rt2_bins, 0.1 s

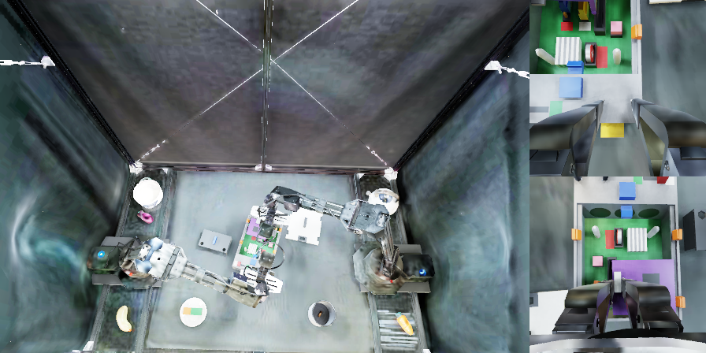R 120 -17 82, -34 15 -93, 27 96 5, 7. L -32 -10 70, 53 -14 -84, -25 -97 0, 25. Camera -227 6 1251, 45 -1 -89, 2 -100 2

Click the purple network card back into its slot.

0 128 128 128 128 128 128 255 128 128 128 128 128 128 152
